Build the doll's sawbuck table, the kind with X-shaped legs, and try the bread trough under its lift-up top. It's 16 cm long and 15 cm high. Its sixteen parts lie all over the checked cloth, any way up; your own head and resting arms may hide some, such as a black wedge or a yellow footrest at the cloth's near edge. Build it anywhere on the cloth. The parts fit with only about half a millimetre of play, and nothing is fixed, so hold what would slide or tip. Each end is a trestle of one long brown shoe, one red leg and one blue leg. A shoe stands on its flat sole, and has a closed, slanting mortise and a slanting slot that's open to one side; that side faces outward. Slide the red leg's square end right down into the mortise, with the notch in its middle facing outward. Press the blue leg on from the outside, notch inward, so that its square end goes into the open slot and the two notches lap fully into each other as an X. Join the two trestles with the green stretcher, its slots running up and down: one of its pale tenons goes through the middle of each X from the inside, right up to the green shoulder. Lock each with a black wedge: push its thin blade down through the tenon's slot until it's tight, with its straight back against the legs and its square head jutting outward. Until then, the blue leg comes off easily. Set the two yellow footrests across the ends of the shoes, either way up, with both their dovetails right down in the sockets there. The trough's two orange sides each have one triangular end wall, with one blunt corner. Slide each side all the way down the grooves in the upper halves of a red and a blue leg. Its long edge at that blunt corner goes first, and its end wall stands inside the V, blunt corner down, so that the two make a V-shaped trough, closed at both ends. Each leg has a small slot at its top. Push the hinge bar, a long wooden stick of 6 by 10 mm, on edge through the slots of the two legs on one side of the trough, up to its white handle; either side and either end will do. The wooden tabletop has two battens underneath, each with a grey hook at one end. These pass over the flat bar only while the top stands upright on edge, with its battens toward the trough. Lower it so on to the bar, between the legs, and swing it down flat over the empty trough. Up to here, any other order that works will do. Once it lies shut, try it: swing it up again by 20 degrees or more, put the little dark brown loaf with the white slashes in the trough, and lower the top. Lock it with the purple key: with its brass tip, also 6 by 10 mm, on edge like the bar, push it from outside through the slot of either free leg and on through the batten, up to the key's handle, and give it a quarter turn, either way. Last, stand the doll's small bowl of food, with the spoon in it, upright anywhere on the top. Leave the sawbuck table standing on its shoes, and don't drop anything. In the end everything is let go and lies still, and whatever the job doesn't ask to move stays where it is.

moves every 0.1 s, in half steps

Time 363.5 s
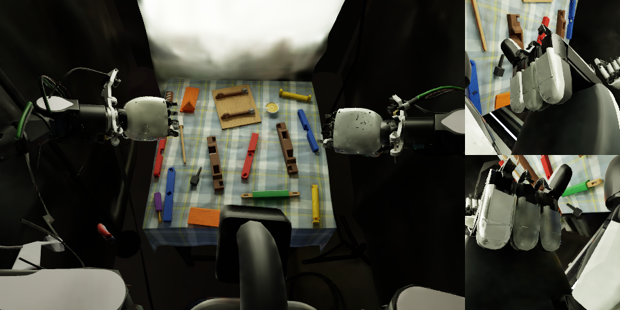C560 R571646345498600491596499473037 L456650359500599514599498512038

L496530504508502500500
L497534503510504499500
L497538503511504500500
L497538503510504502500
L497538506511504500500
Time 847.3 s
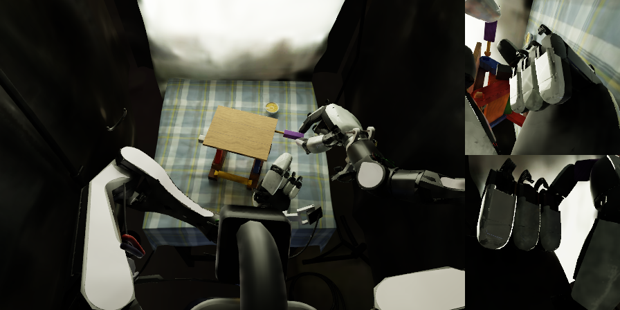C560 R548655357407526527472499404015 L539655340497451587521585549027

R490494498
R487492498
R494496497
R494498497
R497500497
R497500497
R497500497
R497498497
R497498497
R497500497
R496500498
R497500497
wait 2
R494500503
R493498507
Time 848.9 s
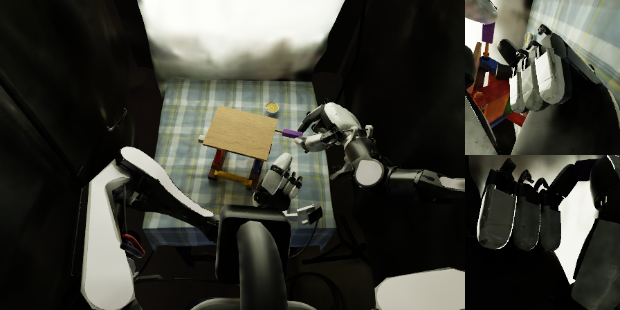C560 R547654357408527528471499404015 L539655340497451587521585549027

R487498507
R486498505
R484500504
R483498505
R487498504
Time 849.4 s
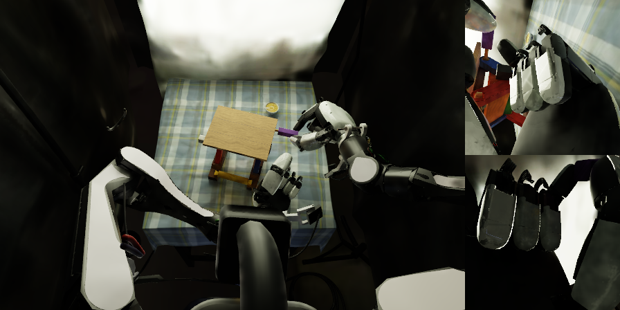C560 R544654358408527528471499404015 L539655340497451587521585549027

R493498501
hold
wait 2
R491500503
R487500504
R480498505
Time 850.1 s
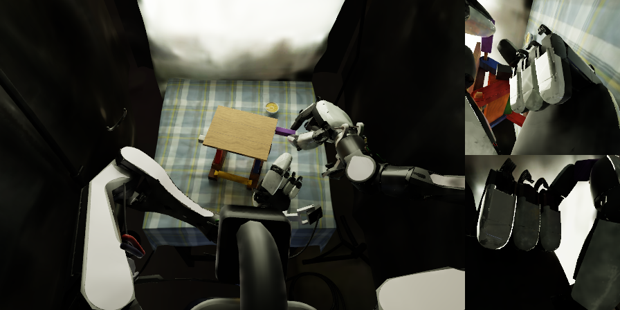C560 R543654358408527527471499404015 L539655340497451587521585549027

R480498505
R486498505
R487498504
R486500505
R487498504
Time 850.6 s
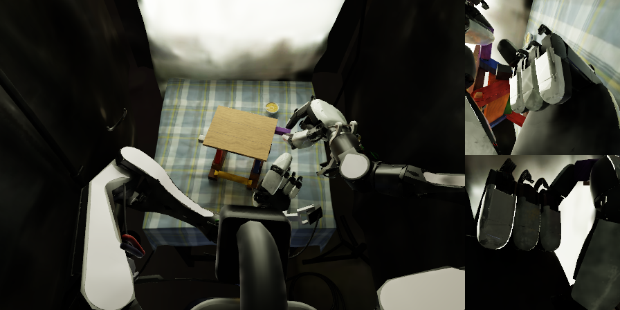C560 R539654359408527527471499404015 L539655340497451587521585549027

R487498504
R486498505
R487498504
R491498503
R494500500
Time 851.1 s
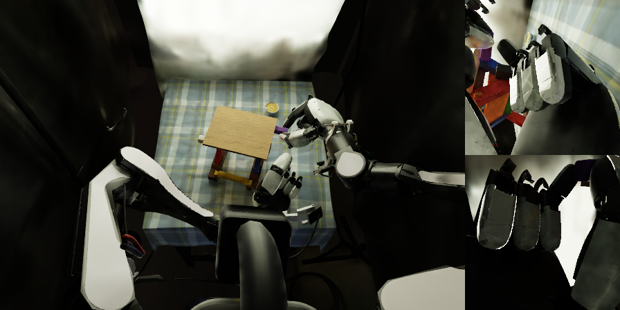C560 R538654360408528528470499405015 L539655340497451587521585549027

R497498500
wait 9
R500500500
L498506480493504498500
L496514460487508495500
L486504461481510485500
L481488474478510474500
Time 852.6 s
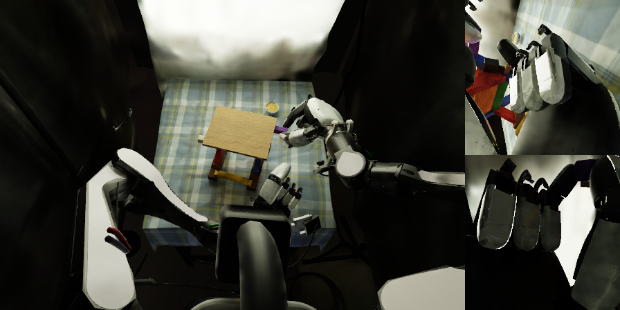C560 R538654360408527528471499404015 L538658333498461592529588538027

L476472492480506467500
L477468499480504467500
L482470501480504470500
L482470501480506470500
R503500500496500501490 L482472501478504468500
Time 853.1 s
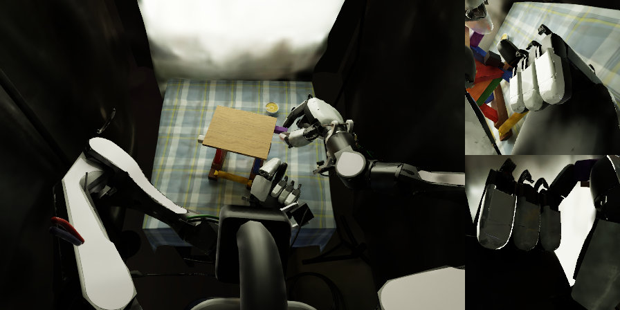C560 R538654360408527528471498404015 L533652333491481598555581521027

R504500502491502503490 L480474502478504468500
R504500502484500504490 L483474502478504471500
R501498501480500505490 L482474501477504472500
R500496503476500506490 L482472501477504472500
R500492506474500508490 L483472502477504472500
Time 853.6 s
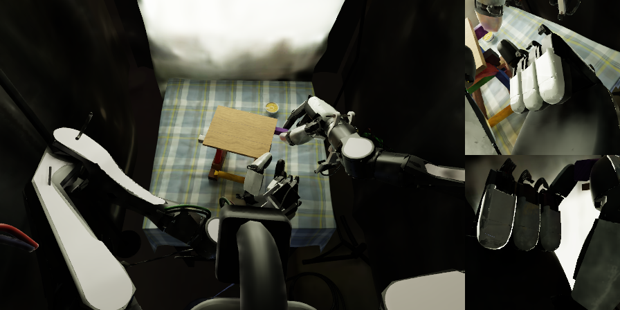C560 R538655360407528524470483406015 L529647333491503600573568504027

R497492506474500510490 L481472504475504474500
R494492505476500512490 L481472504474502475500
R496494507480498508490 L479472504474502475500
R496494507484498507490 L479472504472502476500
R497496506487500507490 L477470505471502478500
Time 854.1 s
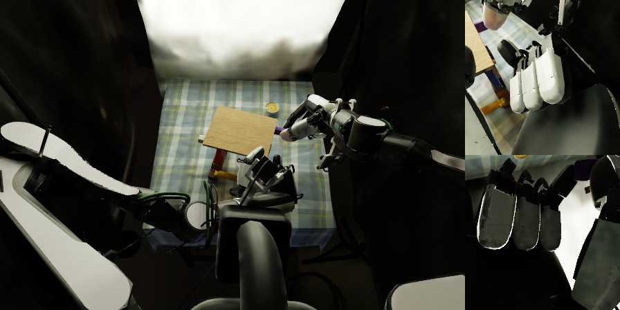C560 R538655360405527517473462412015 L525641333498533594588545487027

R496496504487500507490 L476470506471502478500
R498498504487500504490 L474470505471502481500
R498496504487500504490 L472470505472502482500
R497498503487502507490 L469472507469498482500
R497498506487502507490 L467472509469500485500
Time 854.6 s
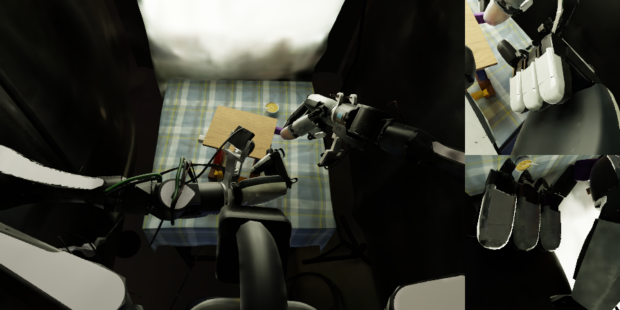C560 R538655360404525515474450417015 L520635334507559580594522476027

R498500504480500505490 L471478510478498491500
R496498504474500508490 L474486513487496495500
R497498506473502509490 L481492509489496497500
R497498506473502509490 L486494505486498497500
R497498506477500508490 L486492505486498497500
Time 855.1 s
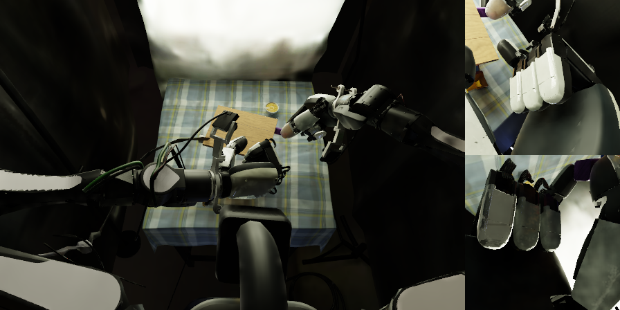C560 R538655360403522510478432430015 L516633334510570571596512474027

R497500506483500505490 L486488508490498498500
R496500504487500504490 L477482511483498497500
R497500503489500502490 L469478510472498493500
R496500501493500501490 L460472516472498493500
L456478517466496493500
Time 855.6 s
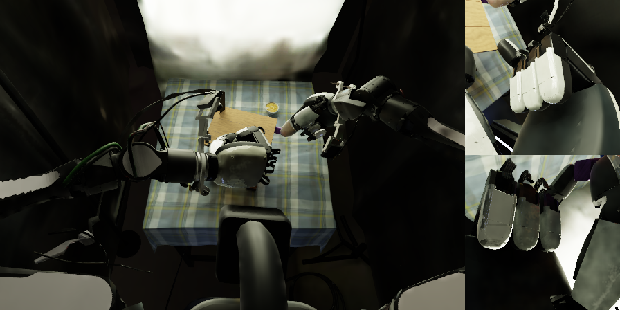C560 R538655361403521508479426437015 L511630335514585551597500474027

L454482518468496495500
L456482517466496496500
L456484514465496497500
L457484516465498500500
L453486517465496503500
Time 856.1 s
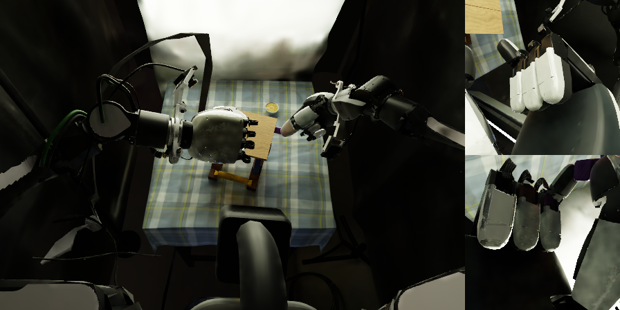C560 R538655361403521508479426437015 L500627337515597519597489480027

L450488520465496503500
L443490521479490498500
L431490523489480494500
L429494518492476494500
L426498517495474491500
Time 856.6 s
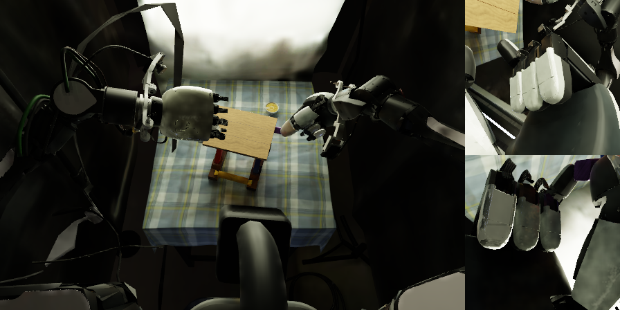C560 R538655361403521508479425437015 L487624341517598506598484493027

L423500520499472490500
L423502517497472491500
L423502517497472491500
L420504520497472491500
L417508520496472490500
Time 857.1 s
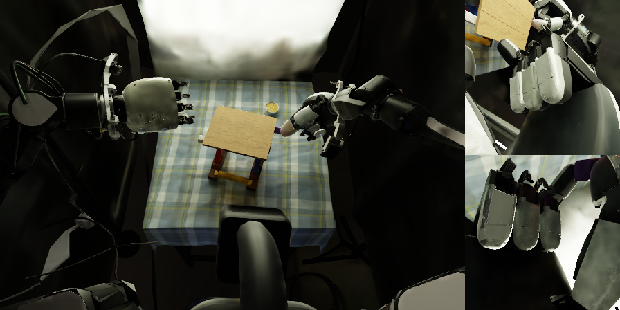C560 R538655361403521508479425437015 L470624345522597509596477514027

L420514520495474494500
L422520519492476497500
L423522520493478498500
L447516514494484500500
L474530510488496511500
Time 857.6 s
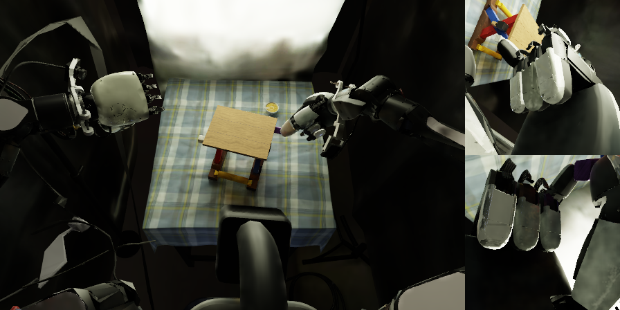C560 R538655361403521508479425437015 L454629350522597507592477532027

L494542511485506519500
L503538509485508517500
L511528506488508514500
L515524505491508511500
L517522503493510510500
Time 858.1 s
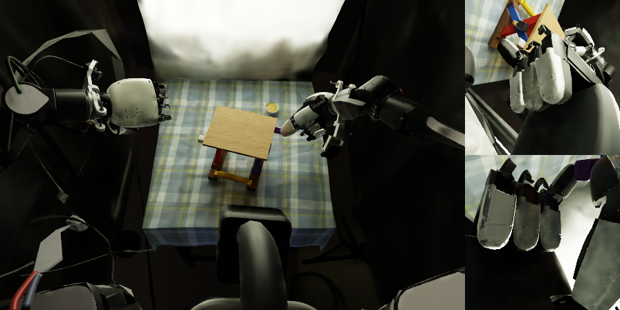C560 R538655361403521508479425437015 L455637351510599496596492527027

L513520502494508508500
L510514502496506507500
L508510500496504504500
L507510502496504504500
L507514502494504505500
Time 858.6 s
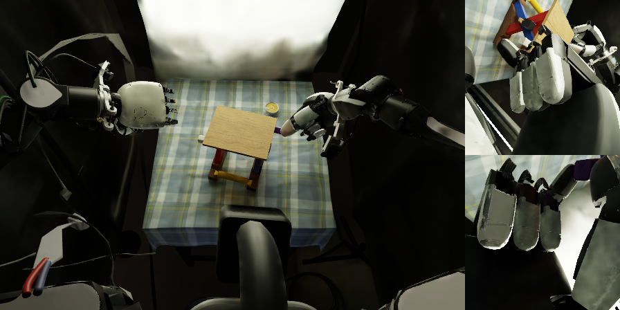C560 R538655361403521508479425437015 L457640352505600492597497523027

L507514502494504505500
L506508500
L503504500
hold
hold
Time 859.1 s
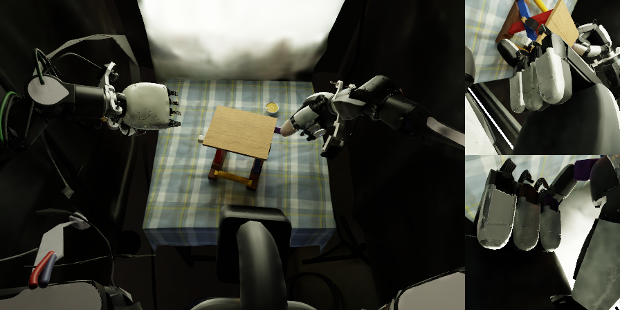C560 R538655361403521508479425437015 L458641352503599490598500522027

hold
hold
R500500500496500501490
R500500500491500503490
R501500501483500505490
R501502501479500506490
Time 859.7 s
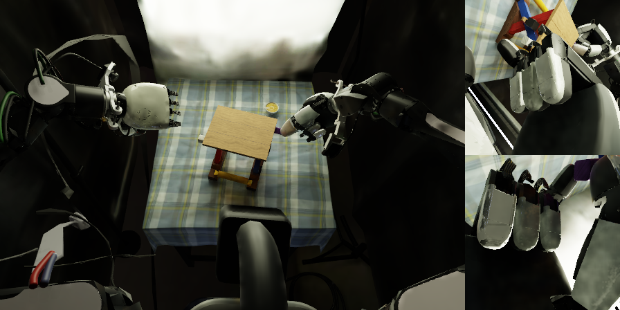C560 R538655360402518506481420443015 L458641352503599490598500522028

R500504503473502506490
R501508501470502506490
R500508503470500506490
R500506503470500506490
R499506501470500506490
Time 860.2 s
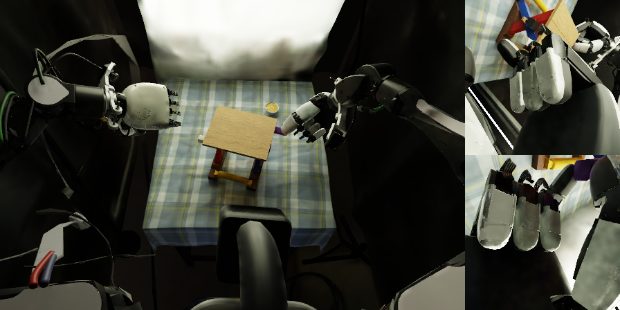C560 R538655360401512503487407464015 L458641352503599490598500522028

R499506501470502506490
R499506501470500506490
R497506500470500506490
R497508500470500506490
R497508500470500506490
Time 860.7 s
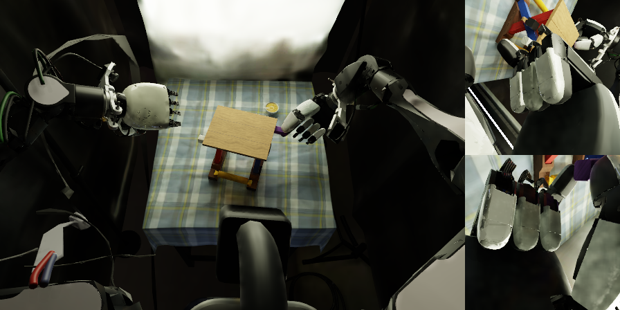C560 R538655360400506501494401488015 L458641352503599490598500522028

R497508500472500505490
R496508498476500503490
R497506497483498502490
R497506497487498501490
R499504499493500501490
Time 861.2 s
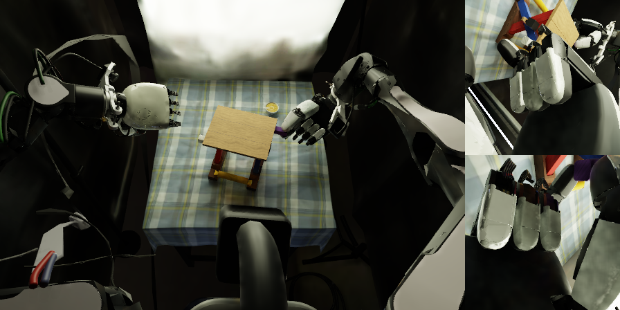C560 R538656360400503500497400502015 L458641352503599490598500522028

R497504497
hold
hold
hold
R500500500500500500522
R500498503501502501522
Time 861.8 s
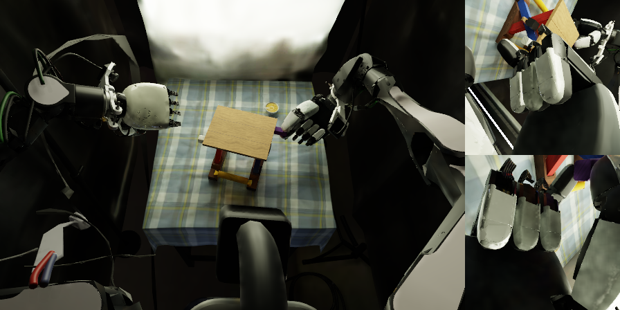C560 R538656361400502501498400503018 L458641352503599490598500522028

R500498503501500501515
R504502499500500500510
R507502499500500497507
R510502499500500497506
R510500499499500499505
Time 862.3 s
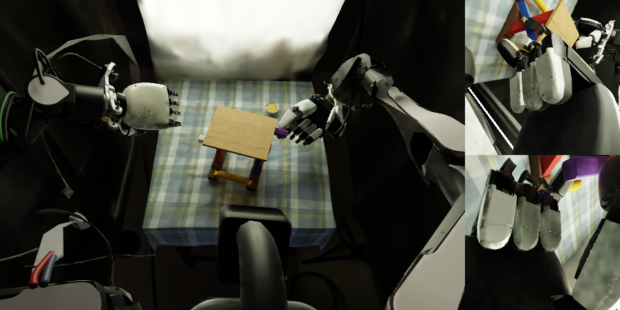C560 R536655361400501501499400503027 L458641352503599490598500522028

R508502500499500499505
R508502500
R508502500
R510502499
R510502499
R510500499
R510500499
R510502499
R510502499
R510502499
R510500499
R510500499
R507500499
R507500499
R507500499
R506500500
R504502499
R506502500
R507500499
R507500499
R507500499
R506500500
R528502501501500499527
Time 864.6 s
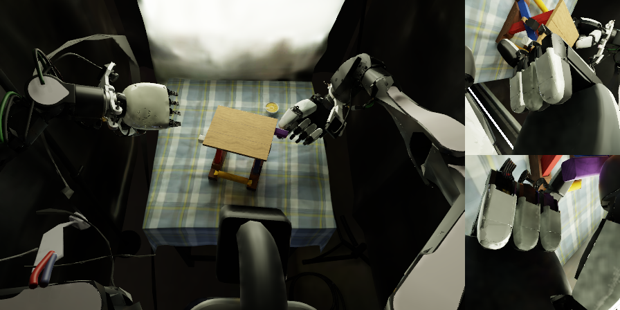C560 R537655361400501500499400503030 L458641352503599490598500522028

R552504503501500499527
R547510521512494492521
R537516539525490482513
R514516544529488481509
R493508542532484487507
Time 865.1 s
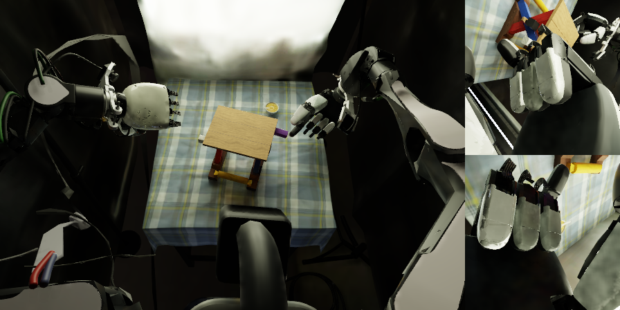C560 R545659367401512493489401487049 L458641352503599490598500522028

R489508535530482485506
R492510532532482484505
R496508528532482484505
R499508528530482483505
R501506527530482483505
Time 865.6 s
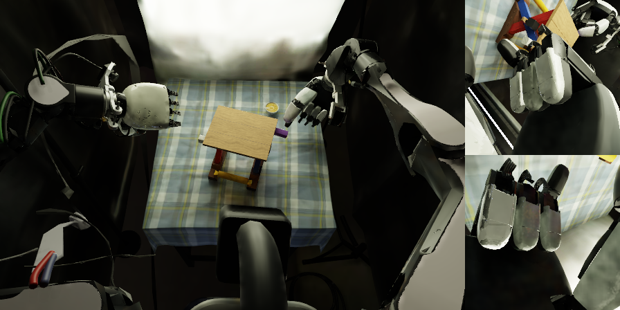C560 R544662374406529483480411460050 L458641352503599490598500522028

R501508527532482484500
R496508525530482485500
R498508524529482484500
R499508523530482483500
R498508524532482484500
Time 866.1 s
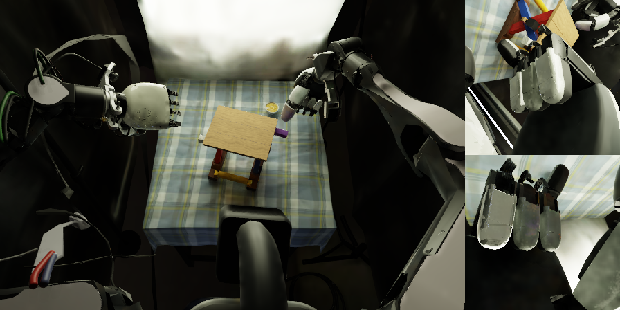C560 R543665381415548479476428435050 L458641352503599490598500522028

R498510521530482485500
R502512520529482484500
R502514520529482481500
R501512521530482483500
R498514521529482484500
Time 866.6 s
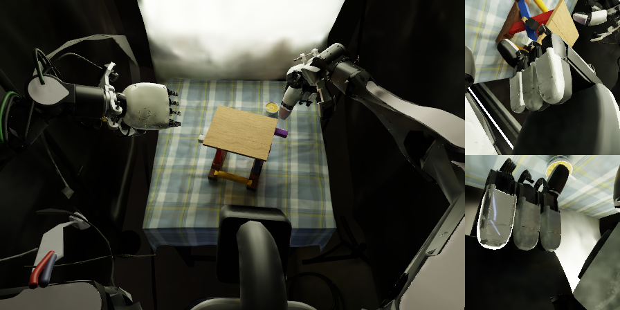C560 R542667387425564483479452415050 L458641352503599490598500522028

R499514520529482484500
R498516521529482481500
R495516521529480481500
R495518521527480482500
R495520524527480482500
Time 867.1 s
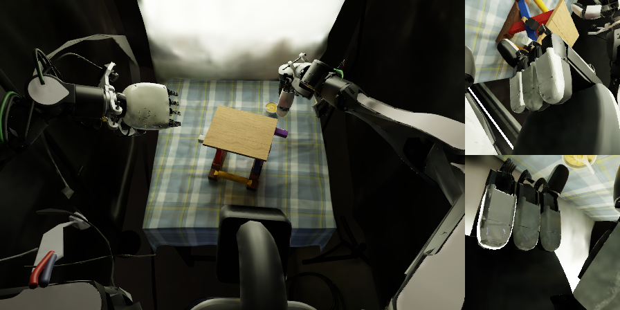C560 R541670395438578492487479403050 L458641352503599490598500522028

R499520523525484482500
R501518518519486485500
R500516514514488489500
R501512513510492493500
R503512509507496493500
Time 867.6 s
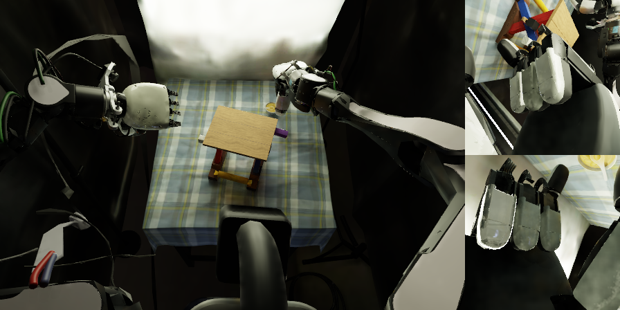C560 R540673399445584498495495400050 L458641352503599490598500522028

R501512510507496493500
R501514510507496493500
R501514510506498495500
R503512509504498496500
R505506506
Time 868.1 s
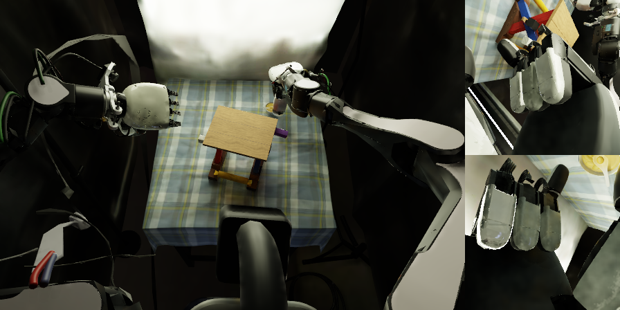C560 R539676401448585501498499400050 L458641352503599490598500522028

R508502503
R508500503
R508500503
R508500503
R508500503
R508500503
R507500502
